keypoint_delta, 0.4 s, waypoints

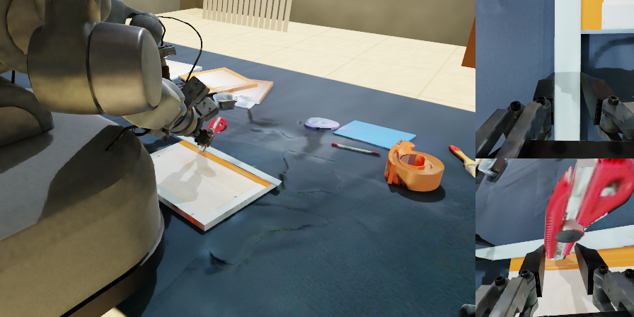R -86 462 930, 22 64 74, 71 41 -57, 31. L -185 499 1062, 26 94 -24, -69 1 -72, 26. Camera 527, 0 49 87, 100 0 0

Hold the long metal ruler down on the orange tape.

R508500493523515480479489516 L500500500518500519482500481
